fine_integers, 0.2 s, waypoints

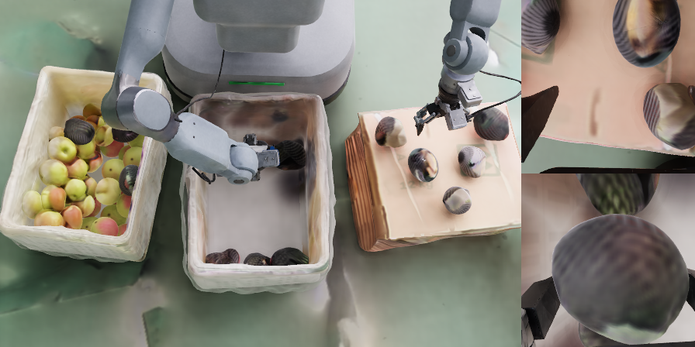R 225 3 119, -42 14 -90, 91 12 -40, 87. L 221 475 323, 22 2 -97, 28 -96 5, 101. Camera 933 -4 1924, -34 1 -94, -2 100 2
22469,260,11923,-18330,-20044,2580,8678,22146,47522,32264,30707,4552,3522,10077

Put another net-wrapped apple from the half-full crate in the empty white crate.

21961,347,10834,-18406,-20016,2625,7560,20725,50963,32855,30882,5852,3338,10090
